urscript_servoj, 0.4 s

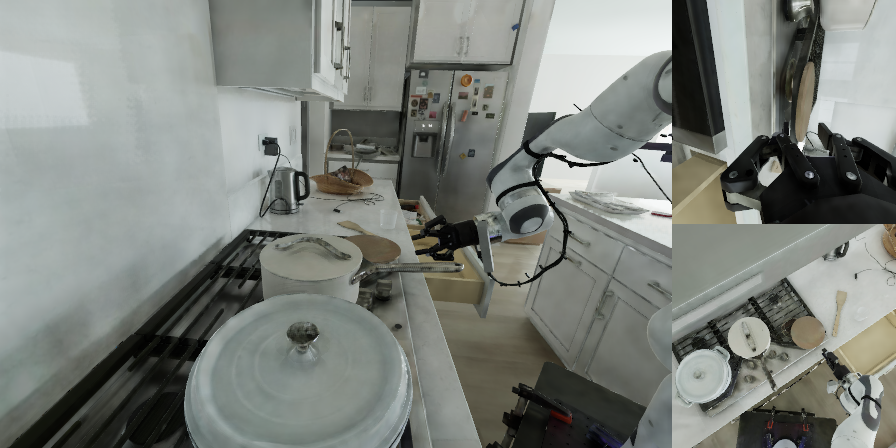R joints -40 7 3 -136 90 117 -52, 552 -164 71, 75 56 -34, 27 21 94, 44. Camera 196 586 426, 63 -69 -35, -73 -68 3
servoj([-0.6986, 0.1143, 0.0502, -2.3694, 1.5735, 2.0450, -0.8999])
rq_move(126)

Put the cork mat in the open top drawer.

servoj([-0.6760, 0.1610, 0.0929, -2.3449, 1.6328, 2.0899, -0.9257])
